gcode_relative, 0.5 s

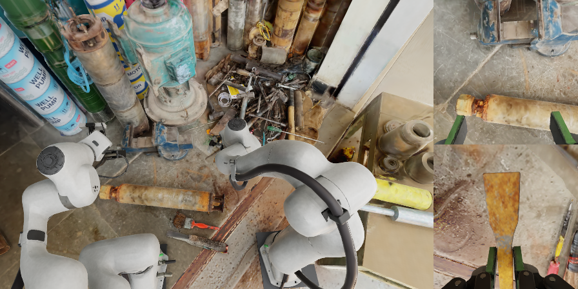R 392 -116 141, -2 3 -100, 93 -37 -3, 17. L 351 365 403, 48 0 -87, 0 -100 -1, 85. Camera -85 -25 1213, 48 -2 -88, -8 -100 -2

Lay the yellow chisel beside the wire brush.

T1 G91 G1 X-63.5 Y37.5 Z0.0 A-0.2 B0.0 C0.7 S0.0
